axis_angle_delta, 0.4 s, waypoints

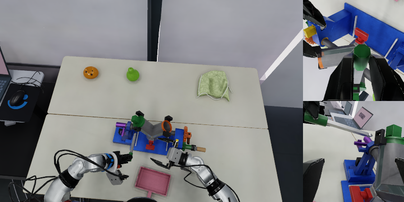R 291 -25 211, 34 93 -12, 92 -30 24, 81. L 247 82 221, 32 -59 -74, -2 78 -63, 16. Camera 39 -18 1109, 47 3 -88, 6 -100 0

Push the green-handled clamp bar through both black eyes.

right position: 0.0 0.0 0.0; rotation: -0.74 -0.64 -0.19 0.1; gripper: 8.2
left position: 0.3 0.1 0.5; rotation: -0.65 -0.76 0.09 1.3; gripper: 0.0
